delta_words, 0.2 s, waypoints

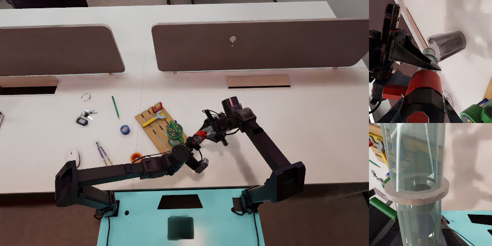R 73 804 388, -67 74 6, 51 51 -69, 35. L 40 771 335, 55 44 71, -46 87 -18, 42. Camera 968, -1 88 48, 100 1 0

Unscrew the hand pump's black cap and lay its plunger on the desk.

R right 0 tipaway 0 close 35 L right 0 tipnear 15 ccw 12 tipright 19 close 42
